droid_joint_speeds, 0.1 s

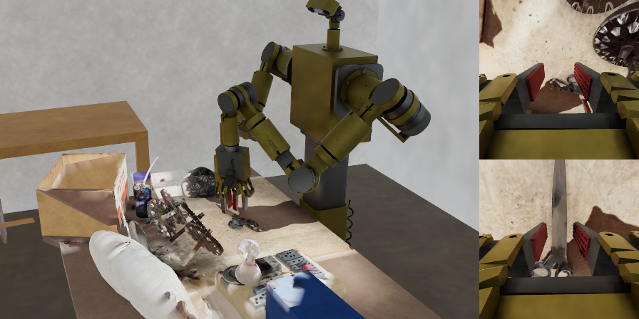R joints -62 113 -155 84 20 -111 -30, 362 -23 24, 0 8 -100, -97 -25 -2, 38. L joints -131 -101 127 -98 -37 133 -107, 411 190 136, -13 -12 -98, 70 -71 0, 43. Camera 953 1671 862, -33 -88 -34, -94 35 0

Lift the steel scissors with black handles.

[-0.02, -0.04, -0.04, -0.04, 0.00, 0.09, 0.00, 0.53, 0.00, 0.00, 0.00, 0.00, 0.00, 0.00, 0.00, 0.47]
